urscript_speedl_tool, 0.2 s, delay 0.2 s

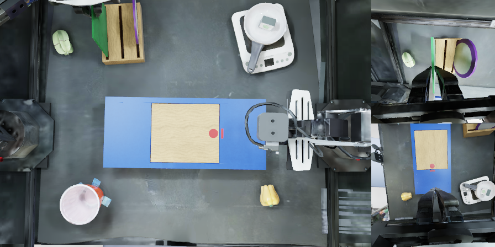R 178 631 21, -45 89 0, 2 1 100, 0. L -223 712 321, -8 100 5, 99 7 9, 4. Camera 848, 1 100 6, 100 -1 0

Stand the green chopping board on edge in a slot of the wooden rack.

speedl(in_tool([0.000, 0.000, 0.000, 0.00, 0.00, 0.00]), a=5) # right
rq_move(255) # right
speedl(in_tool([-0.012, 0.006, 0.018, 0.03, 0.12, 0.03]), a=5) # left
rq_move(255) # left
